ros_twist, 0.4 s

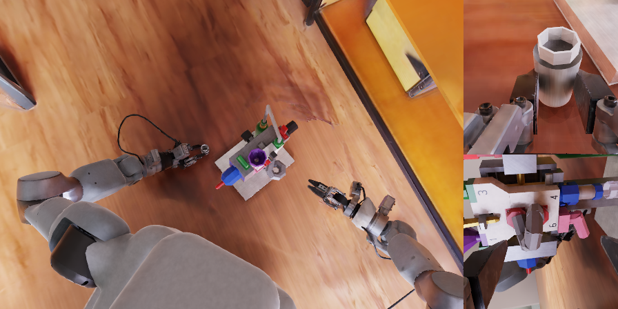R 385 -136 210, 10 98 -17, -2 -17 -99, 75. L 360 236 34, 68 -57 -47, -64 -77 1, 24. Camera 122 3 1427, 19 10 -98, 46 -89 0

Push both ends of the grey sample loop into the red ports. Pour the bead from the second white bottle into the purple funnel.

right_twist: {linear: {x: 0.000, y: 0.000, z: 0.000}, angular: {x: 0.00, y: 0.00, z: 0.00}}
right_gripper: {position: 0.075}
left_twist: {linear: {x: 0.002, y: -0.001, z: -0.021}, angular: {x: 0.00, y: 0.00, z: 0.00}}
left_gripper: {position: 0.000}
